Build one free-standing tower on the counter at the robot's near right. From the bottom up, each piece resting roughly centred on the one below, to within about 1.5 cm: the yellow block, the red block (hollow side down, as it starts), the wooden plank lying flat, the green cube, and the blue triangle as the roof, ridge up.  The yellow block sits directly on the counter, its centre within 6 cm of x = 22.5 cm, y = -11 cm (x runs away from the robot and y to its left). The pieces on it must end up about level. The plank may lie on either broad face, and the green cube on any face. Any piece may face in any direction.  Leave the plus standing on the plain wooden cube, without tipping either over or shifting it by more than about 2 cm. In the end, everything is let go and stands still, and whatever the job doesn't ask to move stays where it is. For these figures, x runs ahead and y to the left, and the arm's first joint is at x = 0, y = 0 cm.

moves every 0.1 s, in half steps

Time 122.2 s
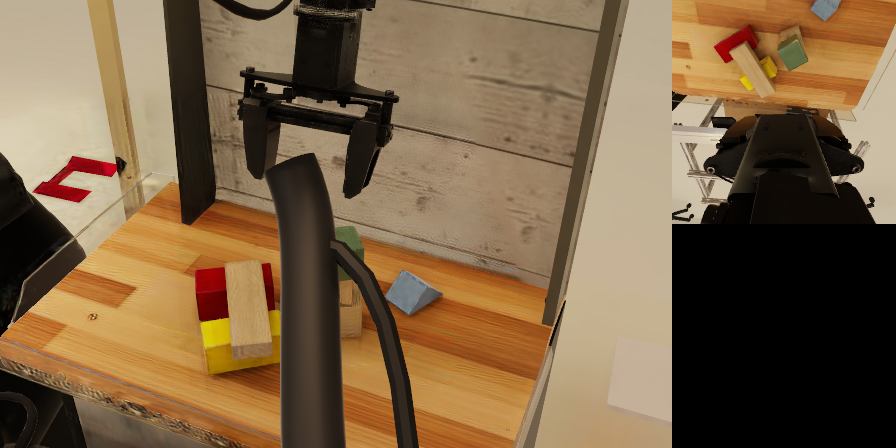C536 R497573359488595472405497530052

R480518507508488500500
R460526518519478497500
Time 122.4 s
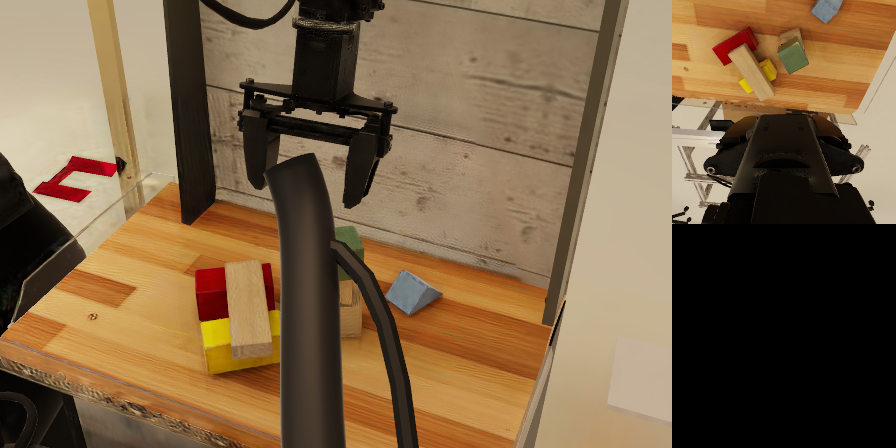C536 R496576359489596474404497528052

R445552521532456496500
R439568529543440493500
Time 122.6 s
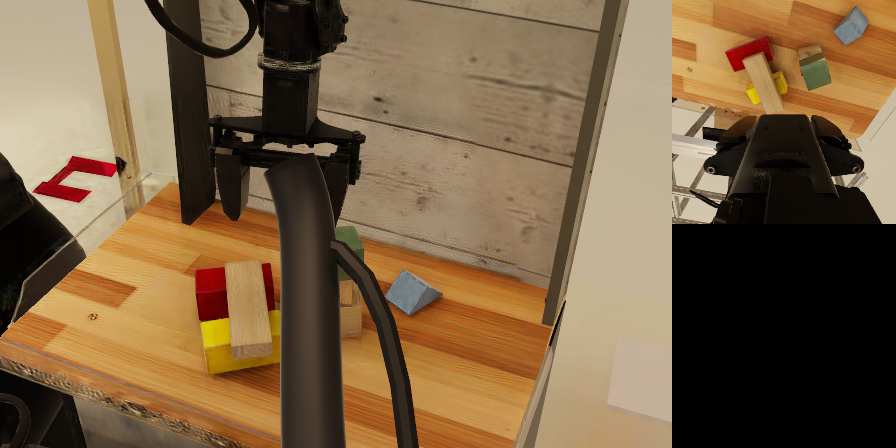C536 R491583361494599485401496510052

R447574521535444495500
R457574514526450496500
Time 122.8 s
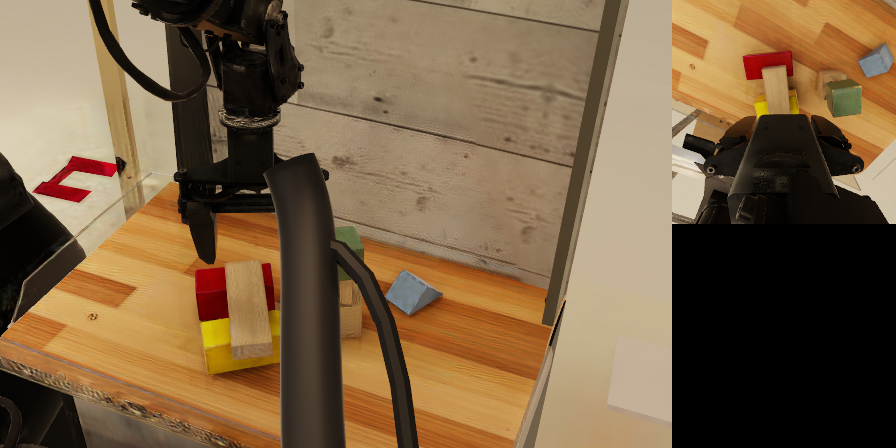C536 R486591362498600496401498490052

R480548507515476498500
R495524503
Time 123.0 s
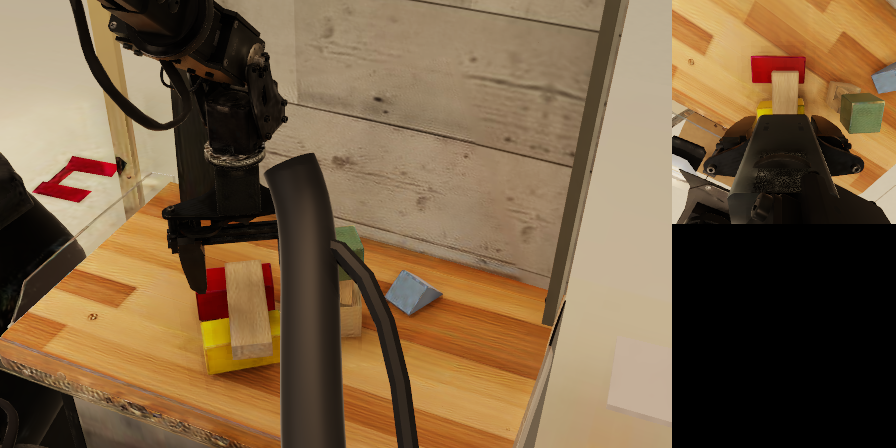C536 R485596362499600499401499484052

R500506508
R500500508
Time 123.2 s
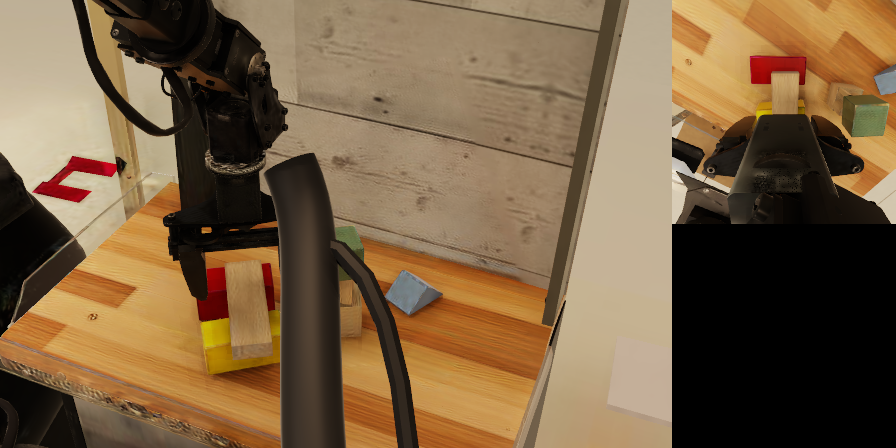C536 R485597362499600499401499483052

R499494510
R499494510
R497494510
R497494510
R498494508
R498494508
R497494510
R499492510
R499492510
R499492510
R499492512
R498508514502502499500
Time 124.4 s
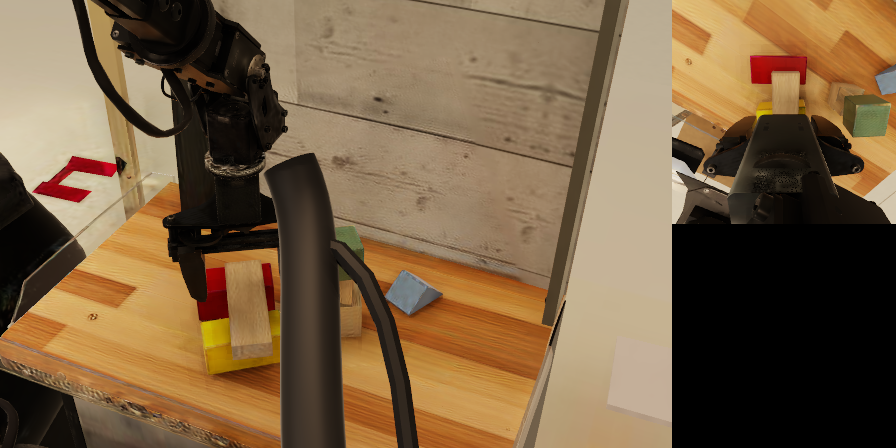C536 R485598362499600499401498483052

R500524515
R498532514502502501500
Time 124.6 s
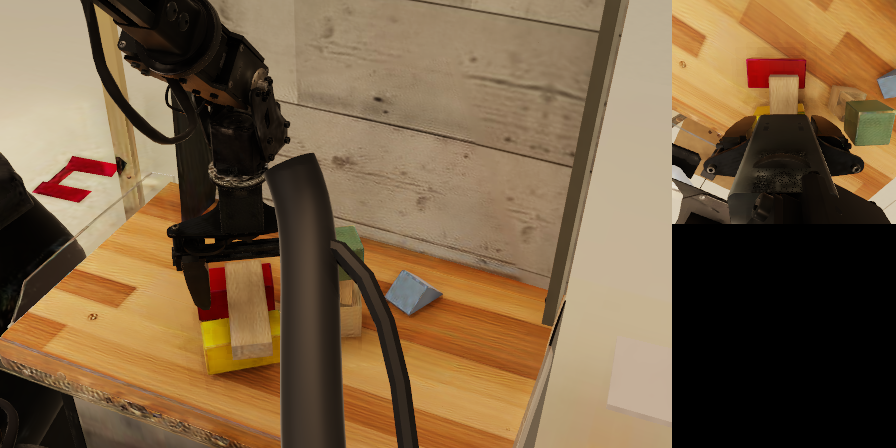C536 R485600363499600499401499484052

R496530515
R499516510502500501467
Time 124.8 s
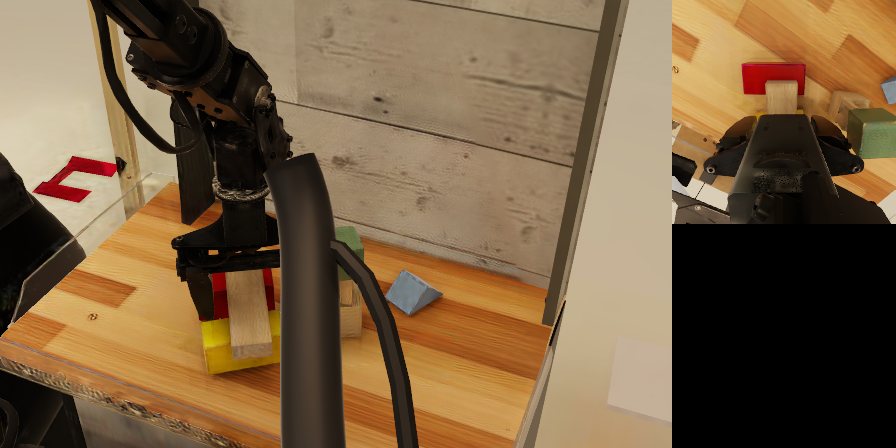C536 R485603363498600499401498484045

R502504507502500499467
R502496507502500499480
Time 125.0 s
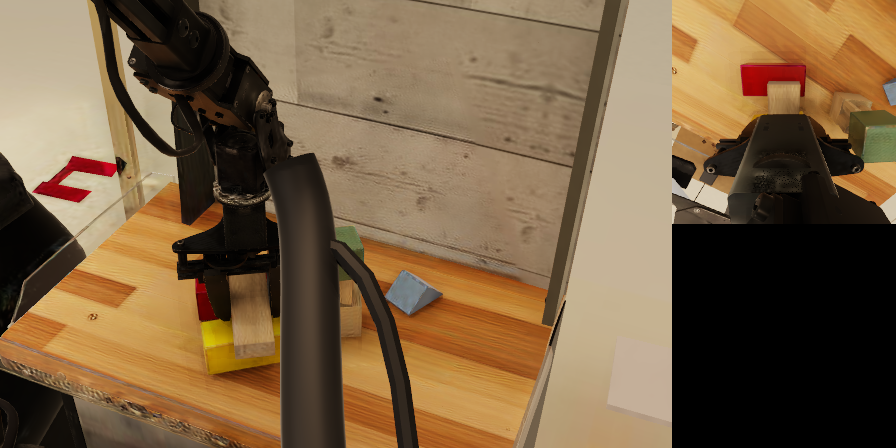C536 R485604363498600499401498484028

R500494508502500499491
R500496506502500499491
R500496506502500499491
R500494506
R500494506
R500496506
R500496506
R500496506
R500496506
R500496506
R500496506
R501496504
R506464508503496497490
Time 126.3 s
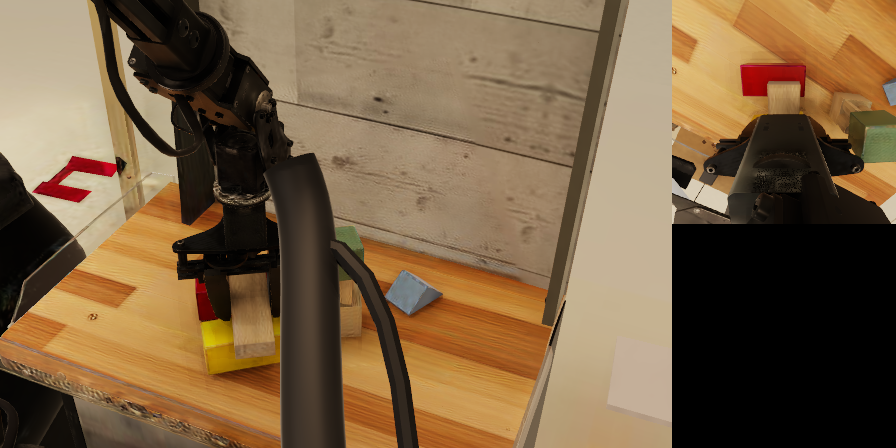C536 R485604363498600499401498484028

R514436508505492497490
R535408501503470497490
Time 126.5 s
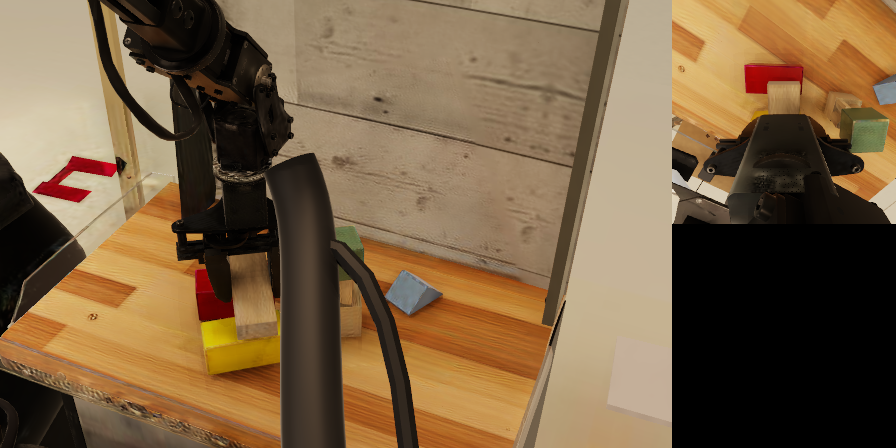C536 R486597364499600500403499477028

R553396495503450497490
R575420491501444498490
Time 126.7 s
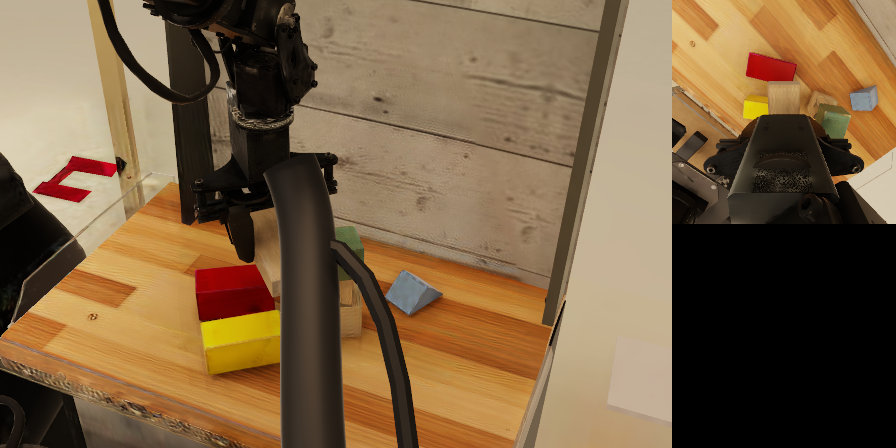C536 R491588364499600500410499456028

R586446487498440499490
R591470485496440501490
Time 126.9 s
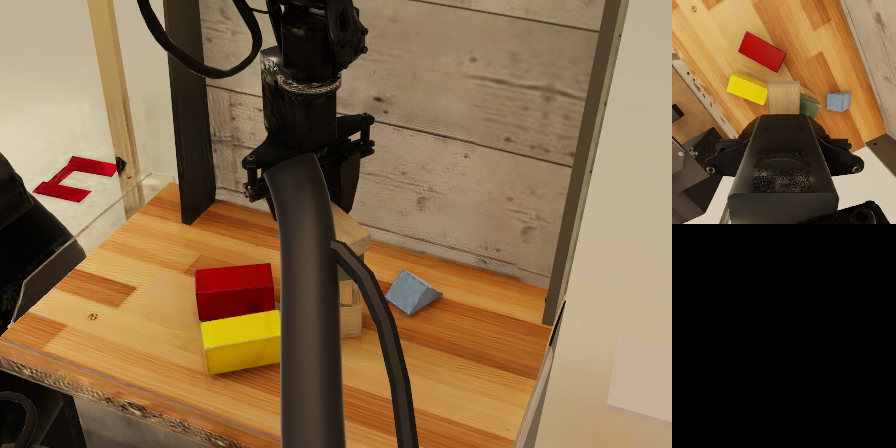C536 R497584364500600501420500440028

R595480486498442499490
R597506486499440498490
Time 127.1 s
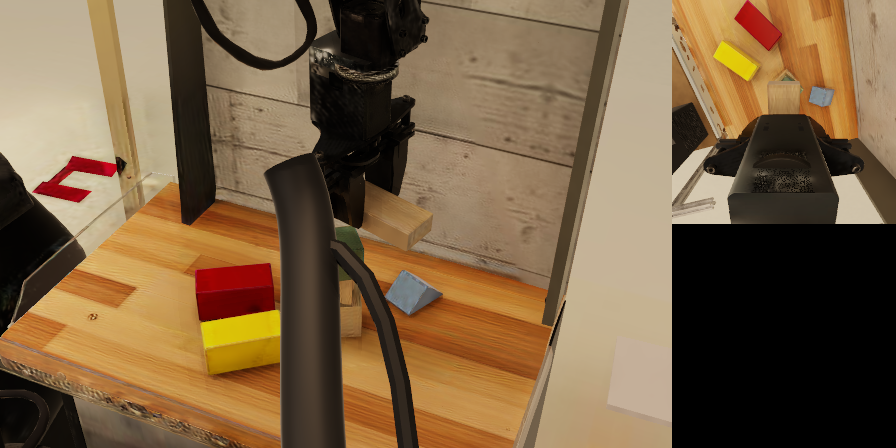C536 R508581363500600502442502419028

R601522487499440496490
R577570481496442501490
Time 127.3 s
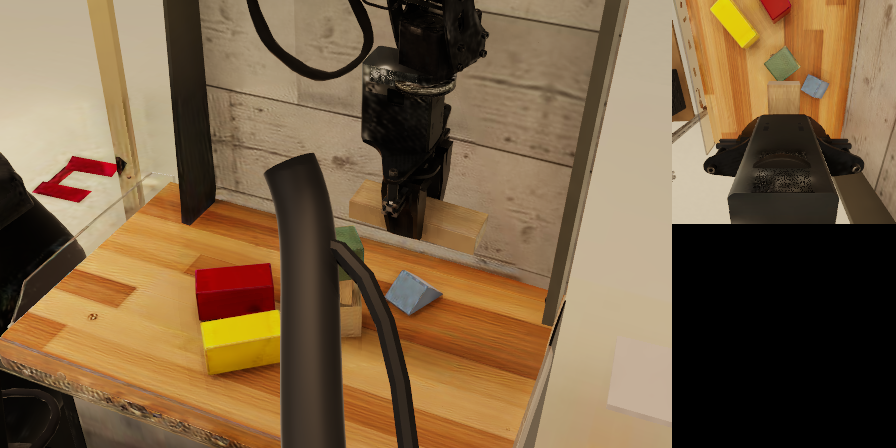C536 R515583362500600501458501409028

R558608476493444502490
R526620478492466506490
